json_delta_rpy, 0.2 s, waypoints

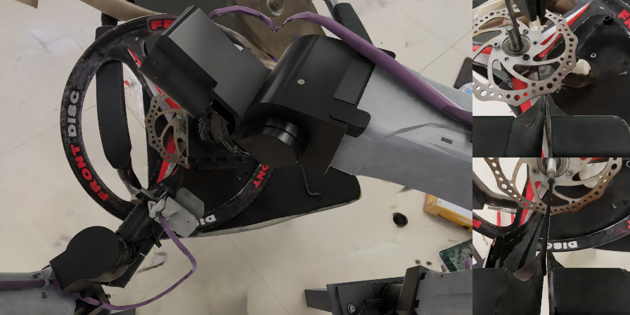R 240 24 669, 47 30 -83, 10 -95 -29, 3. L 251 67 583, 82 -57 -5, -51 -69 -51, 1. Camera 57 3 1044, 42 -8 -90, -9 -99 5

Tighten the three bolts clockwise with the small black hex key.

{"right": {"position": {"x": -6.8, "y": -0.1, "z": 6.3}, "rotation": {"roll": -6.8, "pitch": -4.1, "yaw": 11.8}, "grip": 0.00}, "left": {"position": {"x": 0.0, "y": 0.0, "z": 0.1}, "rotation": {"roll": 0.0, "pitch": -0.1, "yaw": 0.0}}}
